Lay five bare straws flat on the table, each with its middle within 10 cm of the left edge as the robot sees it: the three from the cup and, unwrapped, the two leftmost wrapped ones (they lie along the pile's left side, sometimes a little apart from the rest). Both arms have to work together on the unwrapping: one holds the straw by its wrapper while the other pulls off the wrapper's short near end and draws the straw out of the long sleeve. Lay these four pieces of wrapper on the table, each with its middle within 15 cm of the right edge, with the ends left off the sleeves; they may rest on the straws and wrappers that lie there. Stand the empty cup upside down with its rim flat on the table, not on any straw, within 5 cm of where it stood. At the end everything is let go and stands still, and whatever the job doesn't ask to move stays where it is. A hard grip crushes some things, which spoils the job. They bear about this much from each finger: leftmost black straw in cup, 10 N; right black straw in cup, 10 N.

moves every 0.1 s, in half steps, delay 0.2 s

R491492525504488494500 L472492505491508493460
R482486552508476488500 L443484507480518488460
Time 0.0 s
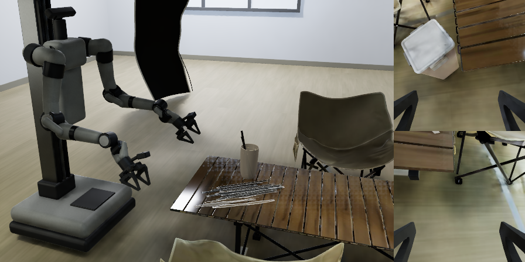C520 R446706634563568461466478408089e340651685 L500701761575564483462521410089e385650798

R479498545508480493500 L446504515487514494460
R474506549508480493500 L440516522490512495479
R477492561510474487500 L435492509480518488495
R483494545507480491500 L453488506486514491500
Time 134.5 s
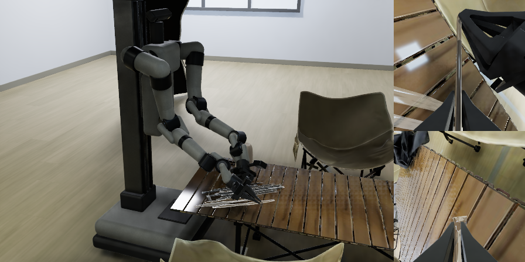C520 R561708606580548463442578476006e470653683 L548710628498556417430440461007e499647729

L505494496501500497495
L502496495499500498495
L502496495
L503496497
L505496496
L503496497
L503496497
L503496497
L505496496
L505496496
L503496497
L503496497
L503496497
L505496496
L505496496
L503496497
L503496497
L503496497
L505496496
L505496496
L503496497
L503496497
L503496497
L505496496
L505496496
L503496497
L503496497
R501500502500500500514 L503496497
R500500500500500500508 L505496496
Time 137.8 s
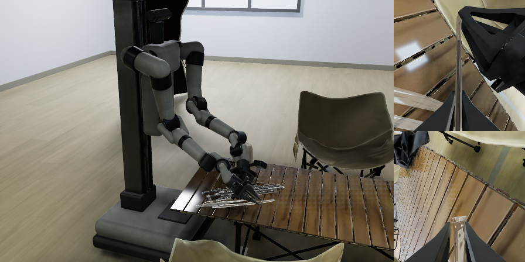C520 R561708606580548463442578476015e470653683 L548710628498556417430440461007e499647729

L503496497
R498502507 L502496495
R499504513 L505496496
R499502509 L505496496
R499504513 L502496495
R497504514 L502494495
R498504511 L502496495
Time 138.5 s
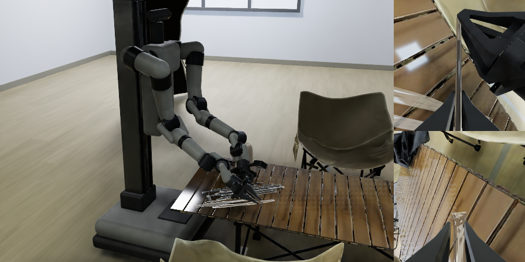C520 R561708607580548463442578476015e470653684 L549710628498556417430440461007e499647729

R497504510 L502496495
R498500505e495502504 L502496495e501498497
R500502511 L502494495
R498502507 L502494495
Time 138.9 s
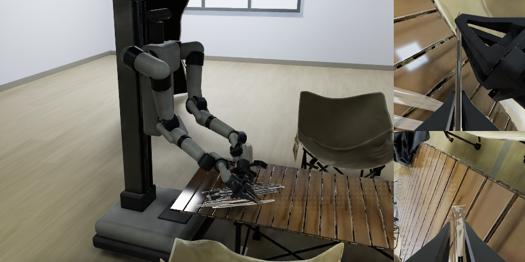C520 R561709609580548464443578476015e469654685 L549710628498556417430440461007e499647729

R496502501501500502493 L503496497
R498500501500500500493 L503498497
L503498497
L501498497
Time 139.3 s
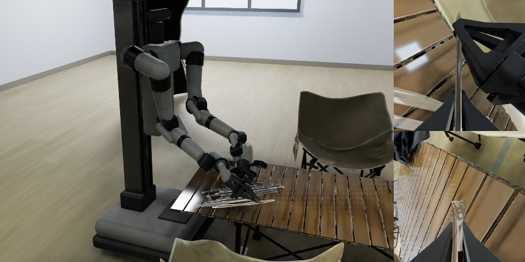C520 R560709610580548464442578475009e468654686 L549710628498556417430440461007e499647729

L502496495
L500498496
L502496495
L503496497
L502496495
L503496497
L502496495
L501498497
L503496497
L503498497
L501498497
L503496497
L501498497
hold
R500502500497498499500
R499502498
R500502500497498499492
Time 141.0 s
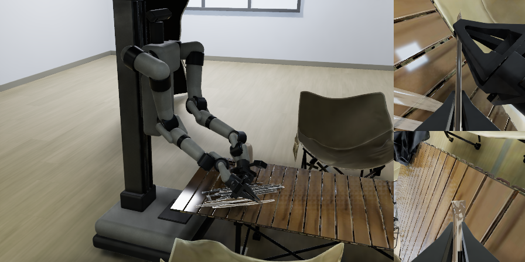C520 R560709610580547464443578475008e468654686 L549710628498556417430440461007e499647729

R502500499497498499492
R502500499499498498493
hold
hold
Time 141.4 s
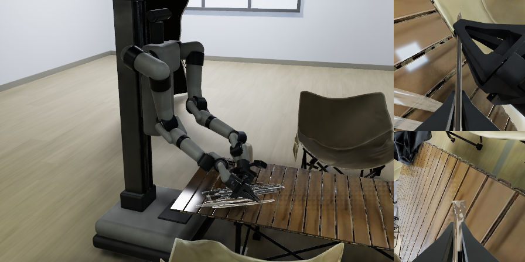C520 R560709610581546464444578474008e467654686 L549710627498556417430440461007e499647729

hold
hold
hold
hold
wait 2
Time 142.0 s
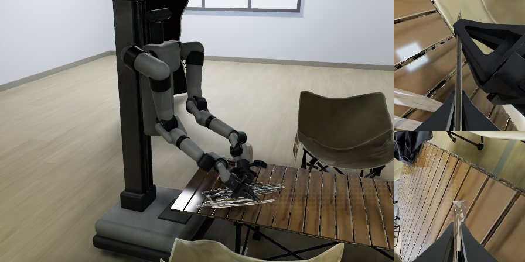C520 R561709610581546464444578473007e467654685 L549710628498556417430441461007e499646728

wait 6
L501498497500500500531
L501498497499500498531
L500500500500500500523
R499498496 L498508507503500501505
L497508508
L496508506
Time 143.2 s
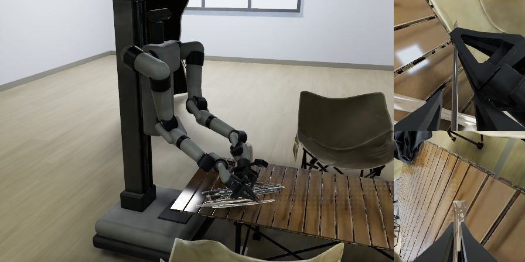C520 R561709610581546464444578473007e467654685 L550709626499555417429441461035e499647729

L497510508
L485508527
L474508549
L467510558503502503500
L458528568509502505500
L458526568506502504500
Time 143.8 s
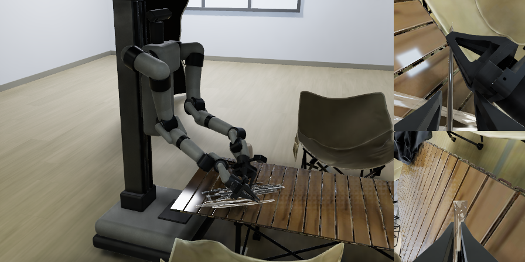C520 R560709610581546464444578473007e467654685 L548705631500554416428442462035e496650734

L461518565
L461518565506502504500
L458520564506502504500
L469518542505502502500
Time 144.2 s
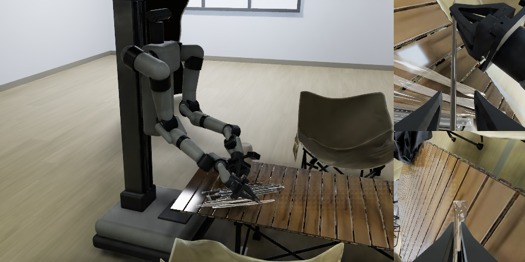C520 R560709610581546464444578473007e467654685 L543706642499555417428442462035e490654743

L472518539506502504500
L472512539504502505500
L473512541
L476518531
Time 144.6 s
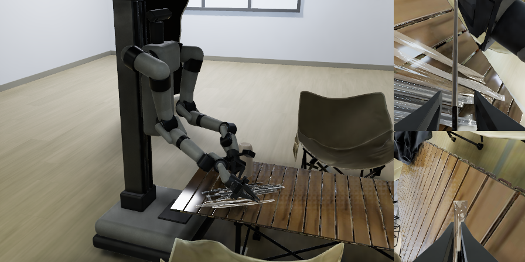C520 R560709610581546464444578473007e467654685 L539706648499556417428442462035e486656749

L478516526
L482510524
L482510526
L480514525
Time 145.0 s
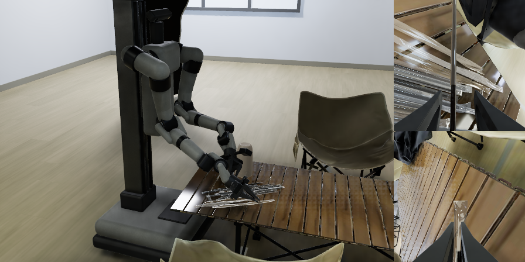C520 R560709610581546464444578473007e467654685 L536707652498556417428442462035e483657753

L482512524
L482512524
L483512524
L486512518
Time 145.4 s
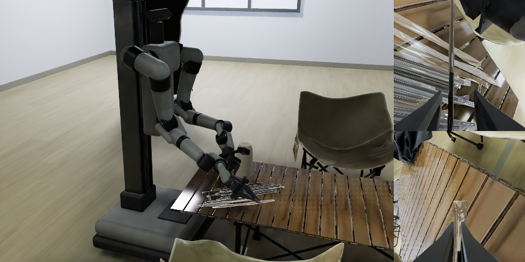C520 R560709610581546464444578473007e467654685 L534706655498556417428442462035e481657756

L489512515
L492510512
L492512512
L492512512
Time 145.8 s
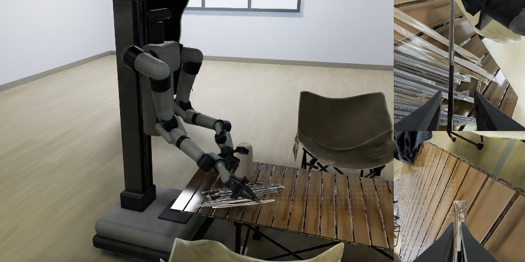C520 R560709610581546464444578473007e467654685 L533707656498556417428442462035e480657757

L491512510
L491512510
L491512510
L491510510
L491510510
L493510509
L494508507
L494508507
L494508507
L494506507
L494506507
L496506506
L498504505
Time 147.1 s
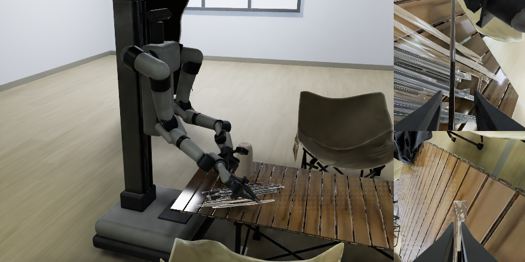C520 R560709610581546464444578473007e467654685 L533707656497557418429441462035e480657758

L498504505
L497504503
L497504503
L497504503
L497504503
L497504503
L497504503
L498504505502502499481
L500504504500502500481
L500504504500502500490
L501502504
